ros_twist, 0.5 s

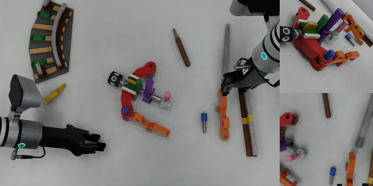R 358 -189 155, -2 13 -99, 15 -98 -13, 33. L 263 112 68, 3 -79 -61, -69 -46 56, 28. Camera 110 14 790, 35 0 -93, 0 -100 0

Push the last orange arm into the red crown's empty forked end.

right_twist: {linear: {x: 0.003, y: -0.019, z: -0.024}, angular: {x: -0.20, y: -0.05, z: -0.17}}
right_gripper: {position: 0.034}
left_twist: {linear: {x: 0.000, y: 0.000, z: 0.000}, angular: {x: 0.00, y: 0.00, z: 0.00}}
left_gripper: {position: 0.029}
